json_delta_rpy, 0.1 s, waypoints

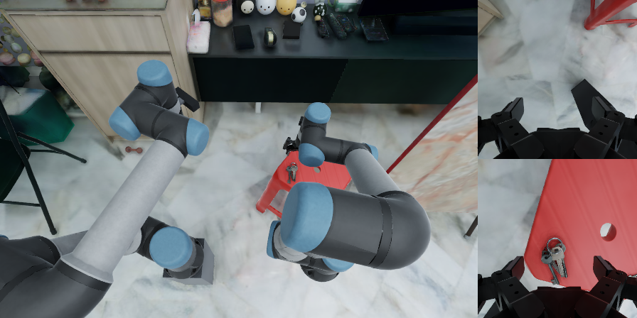R 381 -193 94, 1 1 -100, -33 -95 -1, 85. L 329 250 291, -2 -1 -100, -66 -75 2, 85. Camera -141 39 1026, 48 1 -88, 2 -100 0

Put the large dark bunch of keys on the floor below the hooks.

{"right": {"position": {"x": -14.3, "y": 17.1, "z": -41.7}, "rotation": {"roll": -0.3, "pitch": 0.5, "yaw": 3.9}}, "left": {"position": {"x": -0.1, "y": 0.0, "z": -0.1}}}
